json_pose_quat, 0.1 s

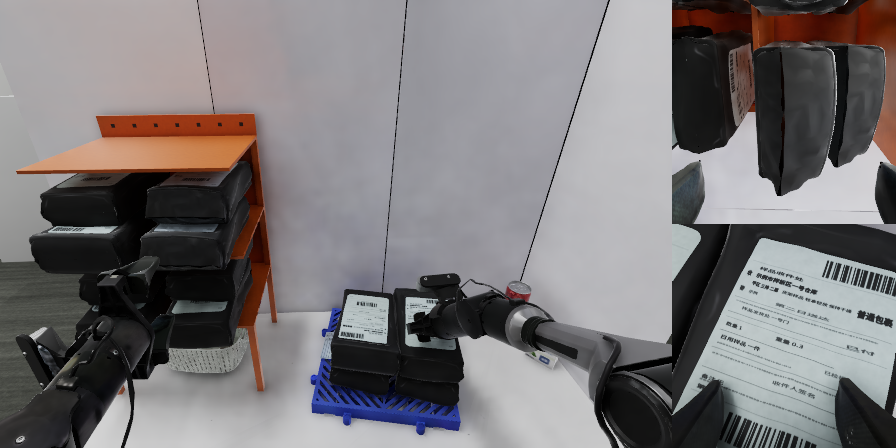R 450 -230 167, 67 10 -74, 15 -99 1, 55. L 291 217 389, 100 -2 -1, 1 -1 100, 89. Camera -90 -22 683, 89 -2 -45, -3 -100 -1
{"right": {"position": [0.450, -0.230, 0.167], "rotation": [0.024, -0.929, -0.072, -0.363], "gripper": 0.055}, "left": {"position": [0.291, 0.217, 0.389], "rotation": [0.500, 0.508, 0.497, 0.495], "gripper": 0.089}}

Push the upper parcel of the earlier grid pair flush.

{"right": {"position": [0.448, -0.230, 0.200], "rotation": [0.023, -0.929, -0.072, -0.362]}, "left": {"gripper": 0.090}}
